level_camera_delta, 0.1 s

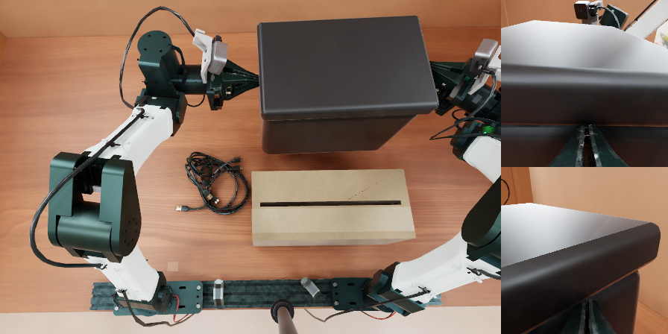R 325 503 375, -81 -5 59, 59 1 81, 0. L 2 506 347, 100 0 -3, -3 -2 -100, 0. Camera 785, -2 95 32, 100 2 0

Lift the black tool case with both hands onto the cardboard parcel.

R472450475510493493500 L501443474512503498500
